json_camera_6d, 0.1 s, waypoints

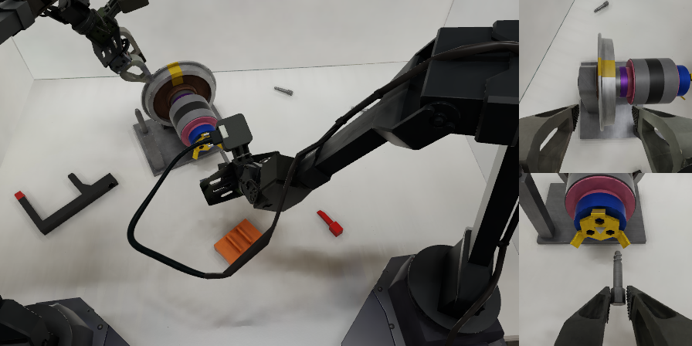R -56 -13 724, -34 -24 91, 90 -36 24, 12. L -234 -212 755, 45 32 83, 43 74 -52, 60. Camera 715, -1 -56 -83
{"right": {"position": [-0.056, -0.013, 0.724], "rotation": [-0.272, -0.900, -0.340, 0.900, -0.363, 0.241], "gripper": 0.012}, "left": {"position": [-0.234, -0.212, 0.755], "rotation": [0.781, -0.592, -0.198, 0.428, 0.739, -0.521], "gripper": 0.060}}

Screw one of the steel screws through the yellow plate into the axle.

{"right": {"position": [-0.063, -0.009, 0.737], "rotation": [-0.295, -0.897, -0.331, 0.890, -0.383, 0.247], "gripper": 0.000}, "left": {"position": [-0.234, -0.214, 0.752], "rotation": [0.781, -0.592, -0.199, 0.431, 0.741, -0.515], "gripper": 0.060}}
